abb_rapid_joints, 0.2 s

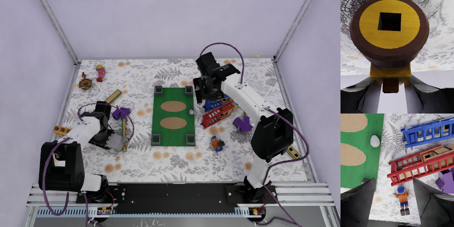R joints 27 104 95 -58 7 15, 362 -133 159, 41 6 -91, 19 -98 2, 58. L joints -3 81 43 -49 -16 103, 233 377 41, 8 29 -95, -97 26 0, 31. Camera -169 11 944, 51 1 -86, 1 -100 -1
T_ROB_R: MoveAbsJ [27.0,103.9,95.5,-58.2,7.3,14.6], vmax, fine, tool0;
T_ROB_R: g_MoveTo 57.5;
T_ROB_L: MoveAbsJ [-2.8,80.6,42.9,-48.7,-16.5,103.0], vmax, fine, tool0;
T_ROB_L: g_MoveTo 31.1;

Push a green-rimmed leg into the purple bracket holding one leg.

T_ROB_R: MoveAbsJ [28.5,111.0,100.1,-59.3,5.5,14.9], vmax, fine, tool0;
T_ROB_R: g_MoveTo 58.9;
T_ROB_L: g_MoveTo 0.0;
